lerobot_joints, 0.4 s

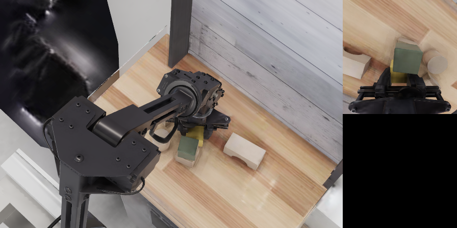R joints 7 17 29 2 43 -29, 293 40 21, 1 0 -100, -56 83 -1, 27. Camera 9 -165 877, 30 27 -92, 67 -74 0
{"j1.pos": 6.6, "j2.pos": 17.3, "j3.pos": 28.6, "j4.pos": 1.8, "j5.pos": 43.3, "j6.pos": -28.6, "grip.pos": 49}

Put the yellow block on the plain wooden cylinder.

{"j1.pos": 7.9, "j2.pos": 13.2, "j3.pos": 25.2, "j4.pos": 1.7, "j5.pos": 50.4, "j6.pos": -30.9, "grip.pos": 0}
